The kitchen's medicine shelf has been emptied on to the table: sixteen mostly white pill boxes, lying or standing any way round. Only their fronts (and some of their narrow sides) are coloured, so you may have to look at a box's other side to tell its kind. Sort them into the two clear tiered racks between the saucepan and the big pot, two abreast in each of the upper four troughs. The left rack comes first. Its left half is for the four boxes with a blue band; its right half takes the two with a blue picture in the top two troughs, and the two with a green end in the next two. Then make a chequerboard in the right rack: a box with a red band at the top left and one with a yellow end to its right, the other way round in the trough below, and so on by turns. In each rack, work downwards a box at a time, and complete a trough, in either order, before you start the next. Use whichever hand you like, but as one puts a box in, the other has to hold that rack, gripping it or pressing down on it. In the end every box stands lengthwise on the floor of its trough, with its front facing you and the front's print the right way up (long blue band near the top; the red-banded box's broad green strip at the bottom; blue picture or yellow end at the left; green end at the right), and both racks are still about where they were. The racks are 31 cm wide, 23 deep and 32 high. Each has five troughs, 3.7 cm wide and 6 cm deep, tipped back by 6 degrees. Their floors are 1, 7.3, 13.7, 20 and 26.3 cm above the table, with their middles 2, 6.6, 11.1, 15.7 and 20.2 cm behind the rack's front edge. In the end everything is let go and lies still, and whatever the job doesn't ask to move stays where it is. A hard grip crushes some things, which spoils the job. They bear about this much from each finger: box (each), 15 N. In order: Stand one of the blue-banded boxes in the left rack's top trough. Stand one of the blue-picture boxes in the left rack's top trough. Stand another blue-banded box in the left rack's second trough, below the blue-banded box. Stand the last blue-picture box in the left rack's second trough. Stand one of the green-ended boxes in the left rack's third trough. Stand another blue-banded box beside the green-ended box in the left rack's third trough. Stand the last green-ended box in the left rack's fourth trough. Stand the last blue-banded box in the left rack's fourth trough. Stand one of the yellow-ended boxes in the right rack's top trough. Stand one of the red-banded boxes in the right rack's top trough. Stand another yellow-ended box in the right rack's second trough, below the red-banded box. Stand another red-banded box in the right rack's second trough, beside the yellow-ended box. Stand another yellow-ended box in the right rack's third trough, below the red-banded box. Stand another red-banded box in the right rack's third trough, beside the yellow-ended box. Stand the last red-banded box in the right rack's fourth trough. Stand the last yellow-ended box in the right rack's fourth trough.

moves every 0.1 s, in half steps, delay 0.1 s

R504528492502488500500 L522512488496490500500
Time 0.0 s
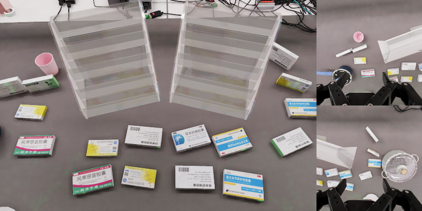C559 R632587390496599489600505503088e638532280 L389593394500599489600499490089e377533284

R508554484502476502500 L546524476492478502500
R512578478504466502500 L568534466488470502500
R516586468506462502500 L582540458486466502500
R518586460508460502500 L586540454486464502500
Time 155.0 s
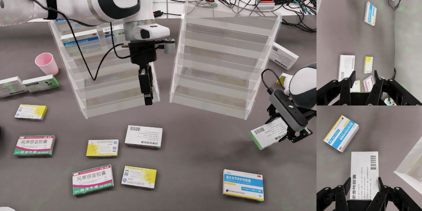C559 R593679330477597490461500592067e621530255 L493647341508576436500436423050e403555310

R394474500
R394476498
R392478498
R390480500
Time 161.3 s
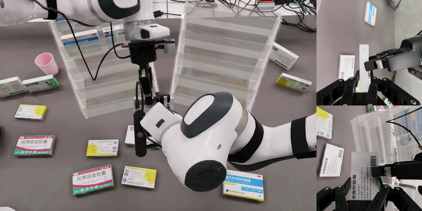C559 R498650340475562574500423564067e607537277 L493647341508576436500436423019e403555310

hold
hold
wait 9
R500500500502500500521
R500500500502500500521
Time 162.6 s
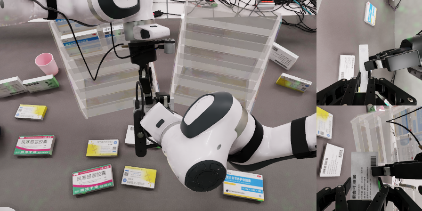C559 R499651340475562574500424564067e607537277 L493647341508576436500436423019e403555310

R500500500502500500521
R498496502502500500509
R498494502
R498494502
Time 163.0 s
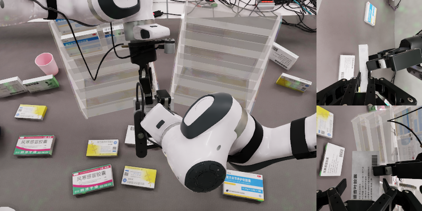C559 R499651339475563574500424564088e607537277 L493647341508576436500436423019e403555310

R496494502
R496494502
R496494502
R496494502
R496494502
R500486490
R504478480
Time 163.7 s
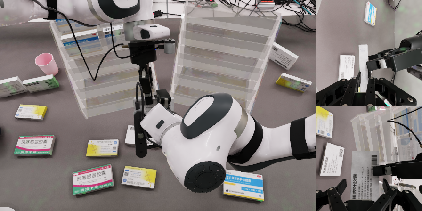C559 R499651339475562574500423564088e607537277 L493647341508576436500436423019e403555310

R510470470 L496510516502494506500
R516466464498498498500 L490520532504486512500
R522474472 L488516538506476522500
R524482480 L488512544510468530500
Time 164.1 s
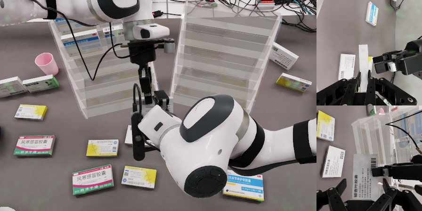C559 R497647336474562574499423564088e608536275 L491647343509577436507436424019e403555310

R524492486 L494504542512464534500
R522500490 L498498540514462536500
R518504490 L498494536516462536500
R516504490 L496490536518462536500
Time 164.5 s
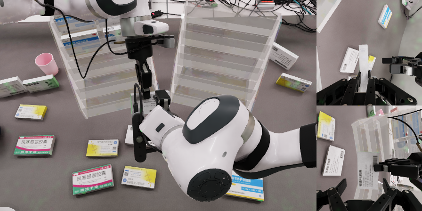C559 R499646335474562574499423564088e610535273 L490647348508580440533441426019e404555310

R514500492 L492482540518460536500
R510498494 L488476544520460536500
R506496496 L486472546520458534500
L486470546520458534500
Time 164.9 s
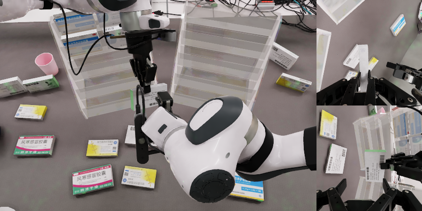C559 R500646334475563574498424565088e610535272 L489645353506584446558453433019e405554308

L484470546518458534500
R498502502 L484470544518458532500
R496504502 L484470544518458532500
R496504500 L484470542518458532500
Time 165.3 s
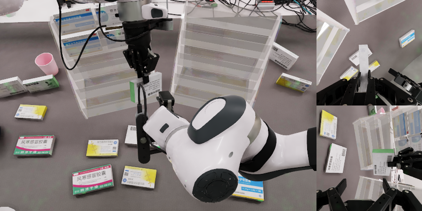C559 R501646334475563574498424565088e611534272 L488641358505588452576466445019e405553306

R496504500 L484472538518458532500
R496504500 L484474532518456530500
R498514514494492492500 L484476528516456530500
R502526526490484486500 L484478528518456528500
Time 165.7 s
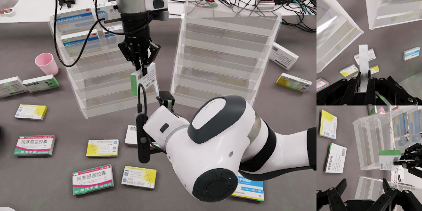C559 R501646334475563573497424565088e611534272 L487637363503592460593482466019e406551304

R502542548484478480500 L484480530518456528500
R500554566482474478500 L486480532520454526500
R494564574480472478500 L488482534520454524500
R486570578480472478500 L488482534522454524500
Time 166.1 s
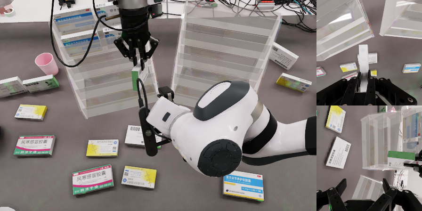C559 R503650340473570566482429568088e611535276 L485635366500594465599495486019e407550303

R480574576480472480500 L490484536522452522500
R476574574480470480500 L490484536522452522500
R474574572478468482500 L490484536522452520500
R474574572480468484500 L488484536522452520500
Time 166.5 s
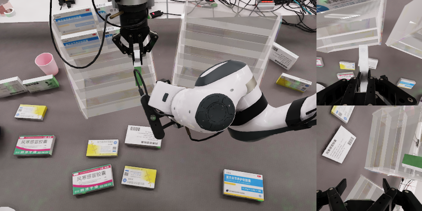C559 R503660352474581553461441571088e609540287 L484634371498596473599507516019e407549301

R476576572480468486500 L490484538522452518500
R476578570480468486500 L490484538524452518500
R474580564478466488500 L490486538524452516500
R472580560478466490500 L490486536524452516500
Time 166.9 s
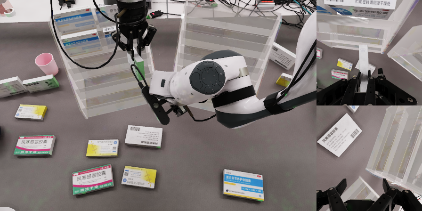C559 R503670362474588540443452567088e608548299 L483632375496598480590512542019e408549299

R472580552478466492500 L488486536524452514500
R474580544478466492500 L486486536524452514500
R478570530482472494500 L486488534524452512500
R480560518484480494500 L486490534524450512500
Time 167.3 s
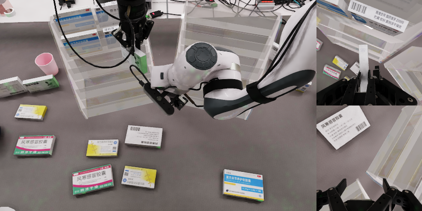C559 R502681369473592527429462559088e608557311 L482631380494599487575513565019e408548298

R482540508490488498500 L484492532524450510500
R484520504492496498500 L484492532524450510500
R486508502 L482492530524452510500
R490500502 L482492530526452508500
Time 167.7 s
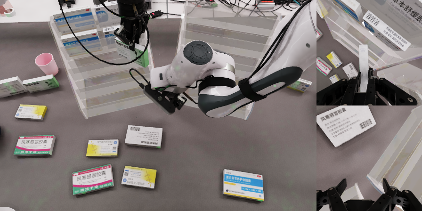C559 R501686369472593522426464557088e609562316 L481631385493600494554509584019e409548297

R494500502 L484492530526452508500
R496502504 L482494528526452506500
R496504504 L482494528524452504500
R496506504 L482496528526450504500
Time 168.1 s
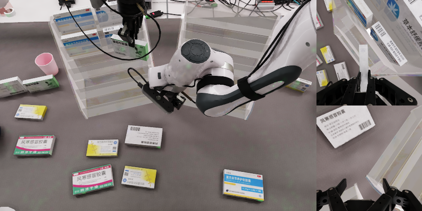C559 R500685370473594522426465557088e609563317 L480631390491600502530501595019e410548296

R498506502 L482498528526450502500
R498506500 L484498526526452502500
L484500522524456502500
L484500520522460502500
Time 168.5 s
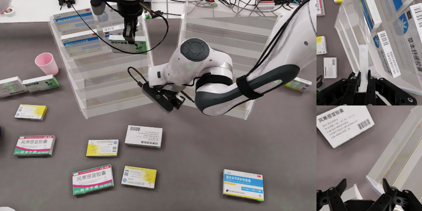C559 R500686370473594521426466558088e609564318 L478632394489599510504491600019e410547295

R500496498 L486500516520466500500
R500496500 L488500516520468500500
L488502514520470500500
L488502512520470500500
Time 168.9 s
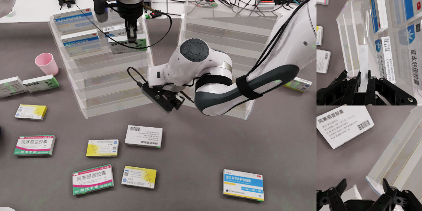C559 R500686370473594521426466558088e609565318 L478634397488598515485484597019e411547295

L490500506516480500500
L490494502512490502500
L490490500508496502500
L490486502508498502500
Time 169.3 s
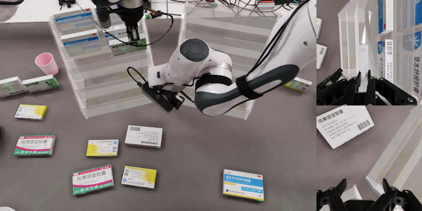C559 R500686370473594521426466558088e609565318 L477636398487598517476480595019e411547294

L492486502508500502500
L492488500508502502500
L494490498
L496494496
